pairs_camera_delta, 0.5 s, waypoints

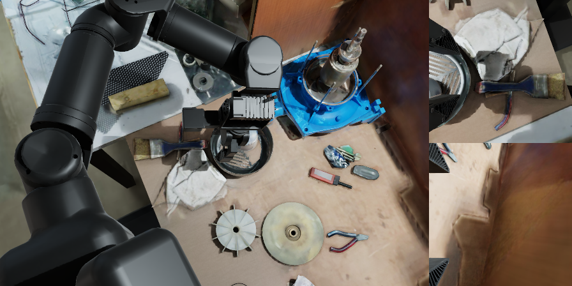R 426 404 804, 61 -37 70, 66 73 -18, 108. L 13 4 1010, -24 29 93, -6 -96 29, 60. Camera 1064, 0 -26 -97

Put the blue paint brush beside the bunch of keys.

L: position x=-55 y=-30 z=+11 rotation rx=-1.7 ry=-10.7 rz=-1.5 grip=+1
